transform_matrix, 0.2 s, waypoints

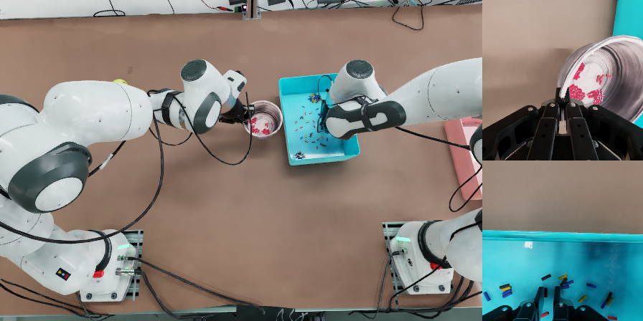R 433 -253 22, -2 1 -100, -100 -8 1, 16. L 418 47 113, 2 -35 -94, 6 -93 35, 6. Camera -20 55 1069, 30 1 -96, -3 -100 -2
right matrix: 0.080 -0.997 -0.015 0.433 -0.997 -0.080 0.012 -0.253 -0.013 0.014 -1.000 0.022; gripper: 0.016
left matrix: 0.998 0.063 0.022 0.418 0.066 -0.934 -0.351 0.047 -0.001 0.351 -0.936 0.113; gripper: 0.006

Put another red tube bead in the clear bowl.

right matrix: 0.087 -0.996 0.000 0.438 -0.996 -0.087 0.000 -0.254 0.000 0.000 -1.000 0.016
left matrix: 0.998 0.063 0.022 0.418 0.067 -0.934 -0.351 0.047 -0.002 0.352 -0.936 0.113; gripper: 0.000
